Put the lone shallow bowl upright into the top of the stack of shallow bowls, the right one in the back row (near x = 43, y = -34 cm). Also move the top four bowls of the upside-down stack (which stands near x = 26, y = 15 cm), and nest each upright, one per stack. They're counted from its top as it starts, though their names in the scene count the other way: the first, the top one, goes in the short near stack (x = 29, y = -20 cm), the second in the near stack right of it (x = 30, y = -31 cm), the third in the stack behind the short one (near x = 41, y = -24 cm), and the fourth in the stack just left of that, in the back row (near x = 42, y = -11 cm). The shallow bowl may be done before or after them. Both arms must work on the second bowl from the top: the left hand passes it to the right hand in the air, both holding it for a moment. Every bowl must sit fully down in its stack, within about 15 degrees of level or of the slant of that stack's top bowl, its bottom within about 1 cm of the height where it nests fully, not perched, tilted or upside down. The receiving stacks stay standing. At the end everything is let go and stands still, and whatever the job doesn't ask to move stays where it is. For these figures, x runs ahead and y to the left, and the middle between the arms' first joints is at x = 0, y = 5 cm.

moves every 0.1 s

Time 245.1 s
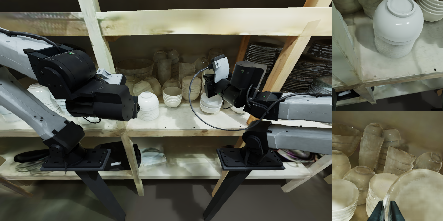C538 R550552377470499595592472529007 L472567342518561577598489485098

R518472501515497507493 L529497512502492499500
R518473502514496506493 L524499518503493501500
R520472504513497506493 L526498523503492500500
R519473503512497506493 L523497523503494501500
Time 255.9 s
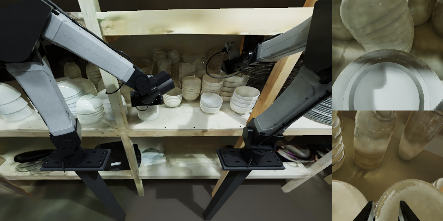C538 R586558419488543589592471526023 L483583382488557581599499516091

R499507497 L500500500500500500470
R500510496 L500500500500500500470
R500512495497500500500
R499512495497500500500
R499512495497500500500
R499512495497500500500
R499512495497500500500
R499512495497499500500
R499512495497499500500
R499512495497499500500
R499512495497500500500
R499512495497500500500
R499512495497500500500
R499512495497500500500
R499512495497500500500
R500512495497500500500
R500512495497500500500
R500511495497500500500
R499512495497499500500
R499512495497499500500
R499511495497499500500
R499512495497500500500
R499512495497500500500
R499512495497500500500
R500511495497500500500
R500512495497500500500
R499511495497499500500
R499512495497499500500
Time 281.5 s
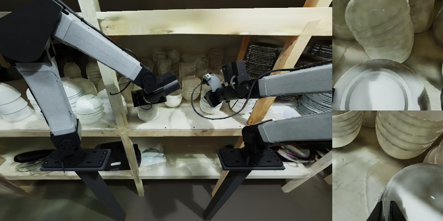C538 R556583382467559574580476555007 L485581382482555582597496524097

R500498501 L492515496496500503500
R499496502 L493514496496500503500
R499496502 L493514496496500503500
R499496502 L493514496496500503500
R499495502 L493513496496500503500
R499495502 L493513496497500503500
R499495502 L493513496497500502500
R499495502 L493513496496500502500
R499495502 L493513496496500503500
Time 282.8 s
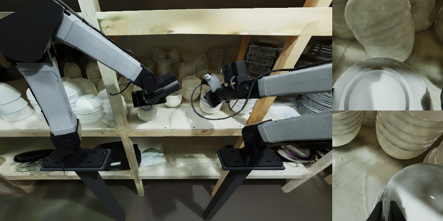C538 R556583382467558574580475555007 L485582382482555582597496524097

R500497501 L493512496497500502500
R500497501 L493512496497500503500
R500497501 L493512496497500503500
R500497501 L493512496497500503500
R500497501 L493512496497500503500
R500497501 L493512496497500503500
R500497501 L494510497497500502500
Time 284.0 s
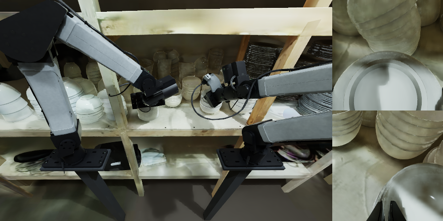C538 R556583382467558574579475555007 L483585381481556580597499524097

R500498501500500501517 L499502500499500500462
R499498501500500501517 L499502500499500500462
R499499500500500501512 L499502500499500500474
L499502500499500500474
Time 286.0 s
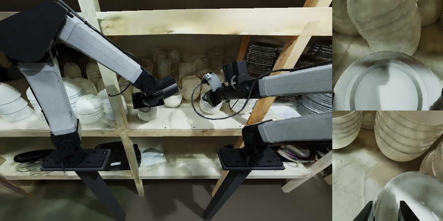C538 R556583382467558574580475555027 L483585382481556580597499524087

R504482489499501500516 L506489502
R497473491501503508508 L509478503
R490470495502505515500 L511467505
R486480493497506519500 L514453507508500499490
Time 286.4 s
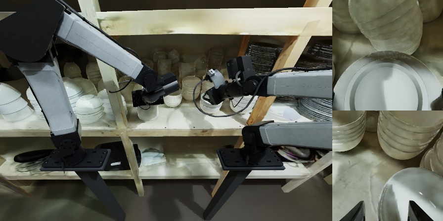C538 R556578378465558574583482553039 L483583381479560577597504524087

R485485492494506521500 L515442508514500498490
R487487495496505518500 L515443509517500497490
R487485494496505519500 L520443504518500488490
R485484492495506521500 L524443498518501479490
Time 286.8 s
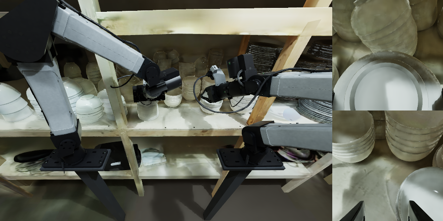C538 R552575376459555573587500549039 L485577381480558579597503523087

R484483490494506524500 L527443494517500472490
R484482490493507525500 L526445492516499469490
R485482490492507526500 L523456490513499470490
R485482490491507526500 L522464489510499470490
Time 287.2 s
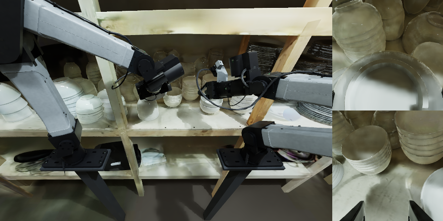C538 R547570373451548573587524543039 L494567379497553585594473520087

R486482490491507526500 L519472489508499471490
R486482490491506526500 L520475489507498470490
R487481490491506526500 L520477489506498470490
R488482490491506526500 L520478488505498469490
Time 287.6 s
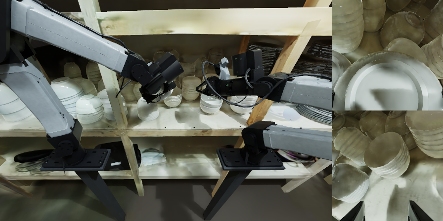C538 R543565369444542572580549534039 L501567376512549586583448518086

R489482490491506526500 L518478488504498469490
R489482490491506526500 L518478488503498469490
R490484491490506525500 L518477488503498469490
R492486491489506525500 L517478487503499469490
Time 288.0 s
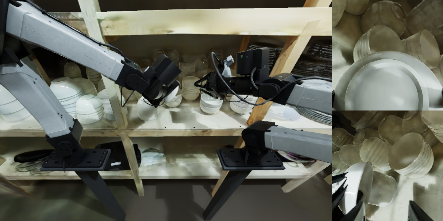C538 R539559366437533571566571526039 L507567373525543587565426518086

R494487492489506525500 L516478487502499469490
R495487492490507525500 L516479487501499469490
R496489493489506524500 L516479487500499469490
R498493494488507523500 L516480487500499469490
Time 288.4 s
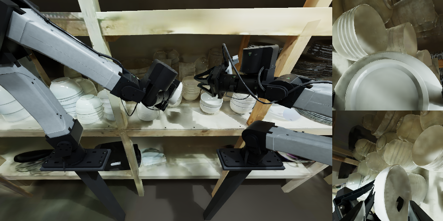C538 R537552363432522570546587517039 L512566370537534587541410517086

R500500498490506516500 L511481490500498477490
R501502498491506515500 L510483490500499480490
R501503499492505513500 L511484491500499480490
R501501498493505513500 L511486490500499481490
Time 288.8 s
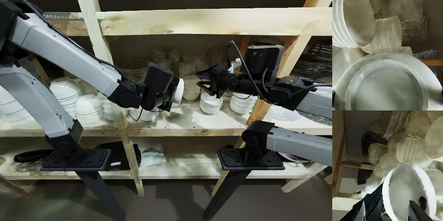C538 R536548361431517570531595508039 L515564369543525586522404517086

R502503499494504509500 L509490491499499486490
R502507501496504505500 L508489491499499486490
R502509502498503502500 L509486491499499484490
R502510502 L510486490499500482490
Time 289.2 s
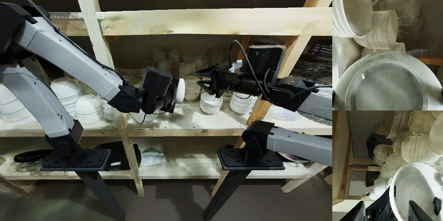C538 R536547361431515571524597503039 L517564367547521586510402519086

R502510502 L509488491499500484490
R502509502 L507489493499499489490
R502509502 L506489494500499493490
R502509502 L505487495500499493490
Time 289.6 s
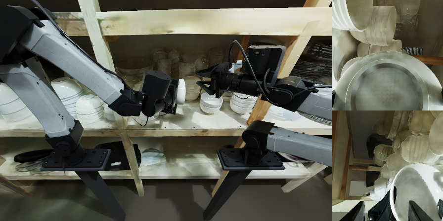C538 R536547361431515571524597503039 L517565366548519586503402520086

R502509502 L505486495501499494490
R502509501 L505486495501499494490
R502509502 L504486495501499494490
R502507501 L504486495501499494490
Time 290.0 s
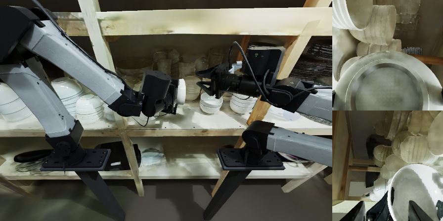C538 R536548361431515571524597503039 L518565366548519586503402520086

R502506501 L504486496501499495490
R502506501 L504486496501499495490
R501506501 L504486496501499495490
R501507501 L504486496501499495490
R502507501 L504486496501499495490
R501507501 L504486496501499495490
R501506501 L503486497501499495490
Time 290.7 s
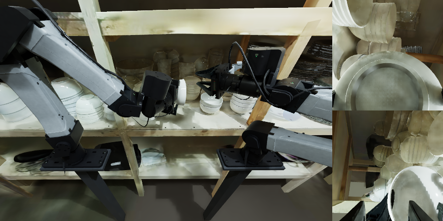C538 R536548361432515571524597503039 L518565365549518585503402520086

R501506501 L502487499501498495490
R501506501 L502487501501498495490
R501506501 L501488501501498496490
R501506501 L502488501501499496490
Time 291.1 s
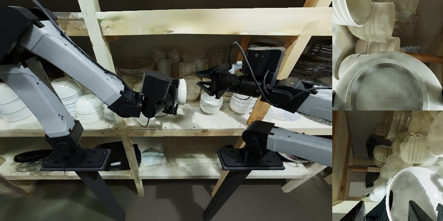C538 R536548361432515571524597503039 L518564365549518585501402520086

R501506501 L502489501501499496490
R501504501 L502489501501499497490
R501502500 L501490501501499497490
L501490501501499497490
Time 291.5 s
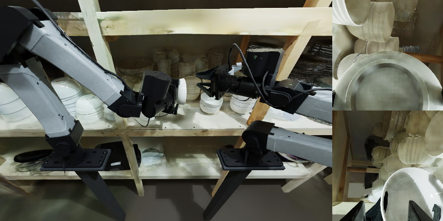C538 R536549361432515572525597503039 L518564365549517585501402519086

L501490501
L501490501
L501490500
L501491500
L501491500
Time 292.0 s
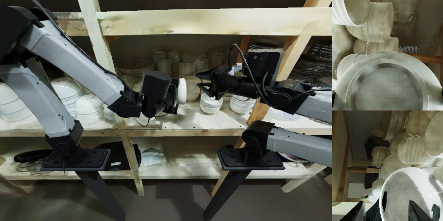C538 R536549361432515572525597503039 L518564365549517586500402519086

L502491501
R490501507 L501494500500500499490
R482501513 L501496500
R479508516498500499500 L501497500
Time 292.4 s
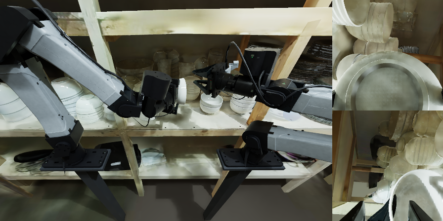C538 R532548363431512572522597506039 L518564365549517586500402519086

R482512514496501498500 L501497500
R486509510497501499500 L501497500
R488508508497501499500 L501497500
R490506507 L501497500
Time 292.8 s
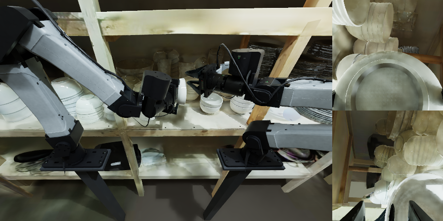C538 R527550366431513571524597505039 L518564365549517586500402519086

R493504505 L501497500
R494503503 L501497500
R493501502 L501497500
R492501502 L501497500
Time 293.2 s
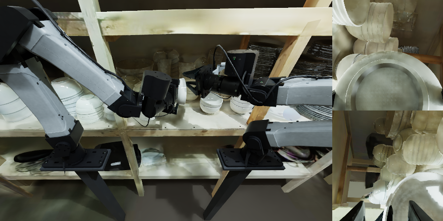C538 R525551366431514571524597504039 L518564365549517586500402519086

R494502503 L501497500
R495501503 L501497500
R496500502 L501497500
R497500502 L501498500
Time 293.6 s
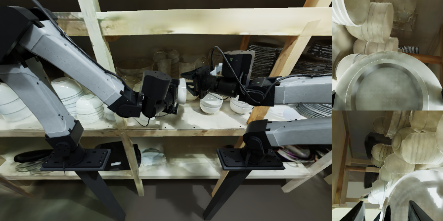C538 R523551366431515571524597504039 L518564365549517586500402519086

R498499502 L501497500
R499499502 L501498500
R498499502 L501498500
R498499502 L501498500
R498499502 L501498500
R498499502 L501498500
R499498502 L501498500
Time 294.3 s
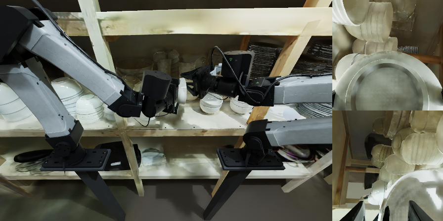C538 R523552366432515572525597504039 L518563365549516586499402519086

R499499502
R499499502
R499499502
R499499502
R499499502
R499498501
R499497501
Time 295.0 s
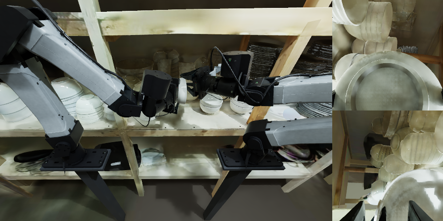C538 R523552367432515572525597503039 L519563365549516586499402519086

R499496501
R499496501
R499496501
R499496501
R499495501
R499495501
R499495501
R500495501
R500495501
R500495501
R499492500501500501460
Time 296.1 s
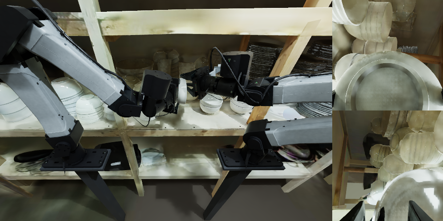C538 R523553367432516571525597502026 L519563365549516586499402519086

R499490500501500501460
R500490501501500501486
R500490501501500501492
R500490501501500501492
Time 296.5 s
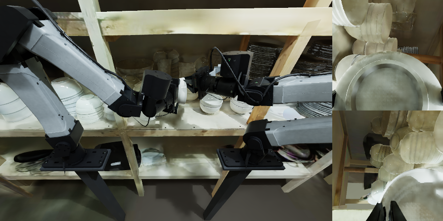C538 R523552367432516571524597501008 L518563365548516586500402519086

R499490500501500501492
R499490500
R500490501
R500490501
R500490501
R499490501
R500490501
R500490501
R500490501
R499490501
R500490501
R500490501
R500490501
R500490501
R500490501
R499490501
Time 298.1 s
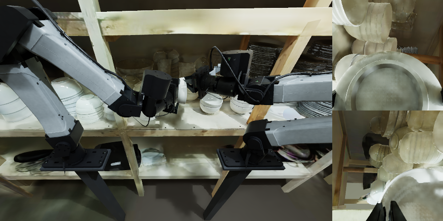C538 R523552367432517571525597501008 L518563365548516586499402519086

R499491500
R499492501
R500492501
R500492501
R500492501
R499492501
R499492500 L500500500500500501514
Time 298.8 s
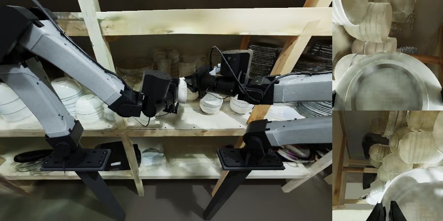C538 R523552367432517571525597501008 L518563365548516586499402519086

R499492500 L500500500500500501513
R500492501 L500500500500500501511
R500493501 L499505500501500504500
R499493501 L499505500501500504500
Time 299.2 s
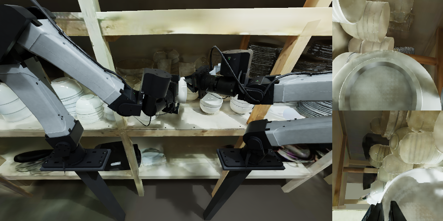C538 R523552367432517571525597501008 L519562365548515586496402520097

R499493500 L499505500501501505500
R507492500501500500492 L491510499501501505500
R514491501501499498492 L482514499501501506500
R519493504504502495492 L477518500501500515500
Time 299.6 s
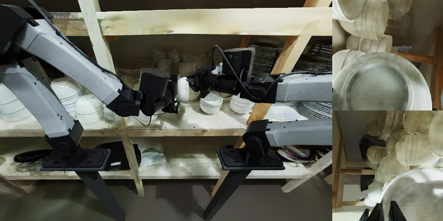C538 R526553368434521573528596498008 L518560364550514585493402520098

R519491506507503493492 L476523502502500525500
R516489507510504491492 L477529502502500531500
R515490507511505488492 L478526503502500533500
R515490508512506487492 L477520504502500533500
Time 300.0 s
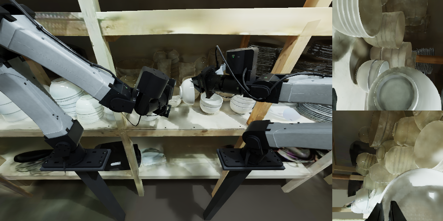C538 R531554369440524576539592501008 L512566363545529584519404523098

R518489510513508486492 L478513506503500531500
R521488510513510485492 L478511507503500530500
R522488510513510484492 L477513508503501532500
R522486510514510484492 L476512508503501532500
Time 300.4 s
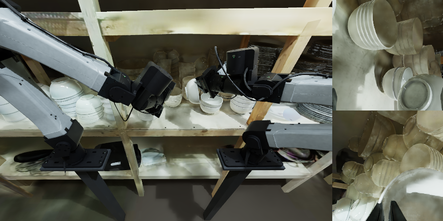C538 R536556372450526583553584506008 L506568364537541584544413523098

R522485510514510484492 L475511508503501532500
R523486509513510484492 L475511507503501532500
R523486508512510484492 L474511508503501532500
R523486507512511484492 L473511508503500533500
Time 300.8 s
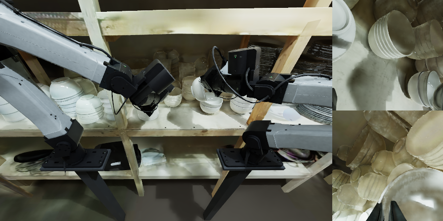C538 R542555374461525589567574508008 L500569364526550582565428524098

R524486507512511484492 L472512509502500534500
R525487508511511483492 L472513509502501534500
R524490507510511483492 L471515510502501535500
R524491506510511482492 L472516511502501536500
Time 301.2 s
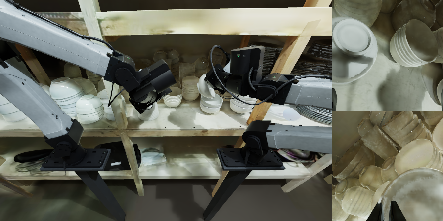C538 R549553376473521594578562508008 L494570365512557581581447525098

R524493506509511482492 L474516513501501536500
R524495506508511482492 L476517516501501536500
R524497506508512481492 L478517517501502536500
R525499505507512481492 L481520520500502537500
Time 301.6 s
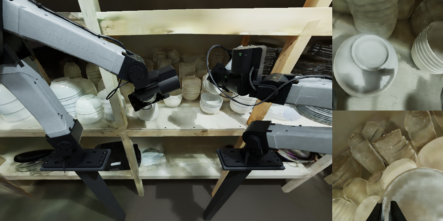C538 R554550378485516598587549505008 L490573368497560580592471526098

R526503504506512480492 L482521522499502538500
R526506503505512479492 L485517517500502530500
R526506502504512478492 L486512510501503522500
R526504501504512478492 L487507505501503517500
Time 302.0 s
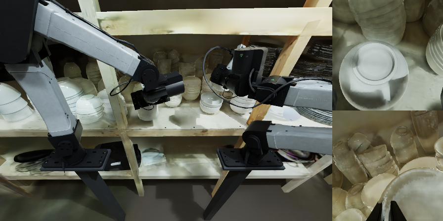C538 R560549379498511599594534499008 L489576372487559580596486526098

R527504500504512479492 L487506504501502516500
R527503499504512479492 L487507504500502515500
R526503498503512478492 L488507504500502514500
R525503498502512478492 L488508504500502514500
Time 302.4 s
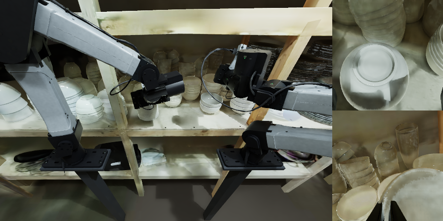C538 R567547380510503599598518490008 L489576372487559580596487525098

R525503498502512479492 L487508504500501514500
R525504499501512479492 L487508504500501514500
R524505499500512479492 L488508504500501514500
R523507500499512479492 L488508504500501513500
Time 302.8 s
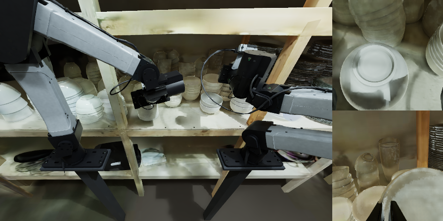C538 R574544380522495597598505478008 L489576372487559580596487525098

R521510502498511479492 L487509504500501513500
R521516505495511479492 L487509504500501514500
R520521508493510478492 L486510504500501514500
R521525510492509479492 L487509504500501514500
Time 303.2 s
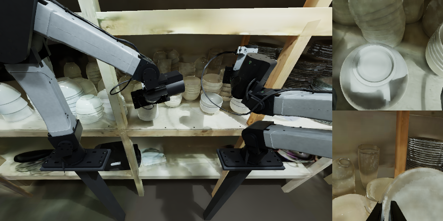C538 R582545382535490593593491464008 L489576372487559580596487525098

R520527511491508479492 L487510504500501514500
R511524509491504483492 L487509504500501514500
R507525506490501486492 L487509504500501514500
R506524503491500490492 L487509504500501514500
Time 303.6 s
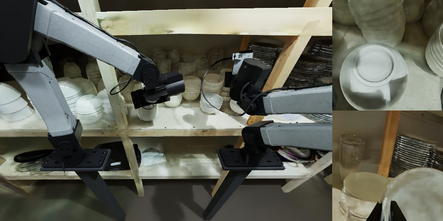C538 R588550385542490590587476457008 L489576372487559580596487525098

R507523502492501492492 L487509504500501514500
R506521502493501493492 L487509504500501514500
R505519502493500494492 L490508503501501511500
R504518501494500494492 L491506503501501509500
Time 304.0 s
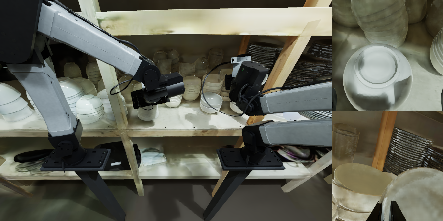C538 R591553386544493589584470456008 L488576372485558580596491525098

R503517500494500495492 L491506502500501510500
R504518500494500495492 L490507502500501510500
R505517499494500495492 L491507502500501509500
R503516499495500495492 L491507502500501509500
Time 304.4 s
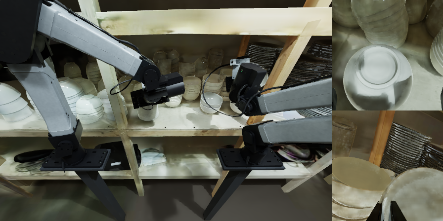C538 R592556386546495589583466455008 L488576372485558580596491525098

R500513498496499496492 L490507502500501510500
R500511498496498497492 L490507502500501510500
R500511497497498497492 L490507502500501510500
R500509497498499497492 L490507502500501510500
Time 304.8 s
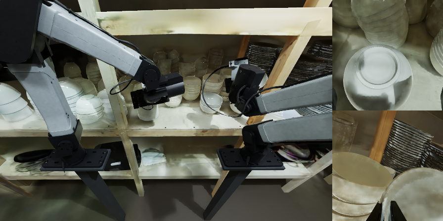C538 R593557387546496589582464456008 L488576372484558580596491525098

R499508497498499498492 L491507502500501509500
R499509498497499497492 L492506501500501508500
R500510498497499497492 L493505500500501506500
R500510498497499498492 L494505500500501505500
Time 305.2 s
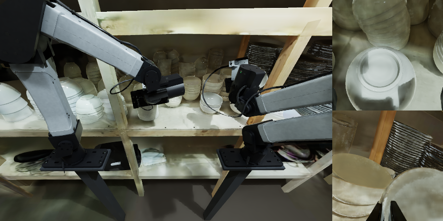C538 R592557387546495589582464456008 L487577373483557581597495524098

R499509497497499498492 L494505500499500504500
R499509497497499498492 L493505500499500504500
R500508497497499498492 L494505500499500504500
R500508497498499498492 L494505499499500504500
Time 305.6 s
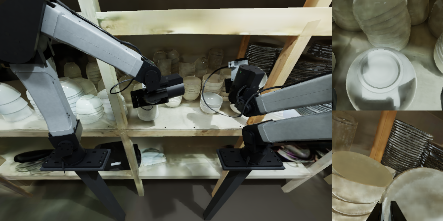C538 R592558387546496589582463456008 L487577373483557580597495524098

R500506497 L495505499499500504500
R500506497 L495505499499500503500
R500507497 L496505499500500503500
R499507497 L496505499500500503500
R499507497 L496505499499500503500
R500507497 L496505499499500503500
R500507497 L496504499
R500507497 L496504499
R500507497 L496505499
R499507497 L496505499
R499507497 L496505499
R500507497 L496505499
R500507497 L496505499
R499518499490499498492 L495507504
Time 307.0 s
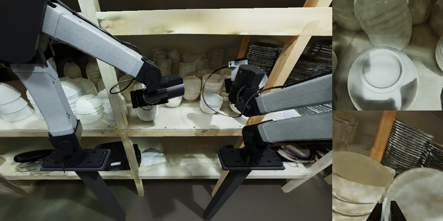C538 R592559387546498589582462457008 L487577373482557580597497524098

R499529501482499498492 L493509509
R499519502484499500492 L491512512499501503500
R498495504493499504492 L490513511499501504500
R497484506497499505492 L490513510498502504500
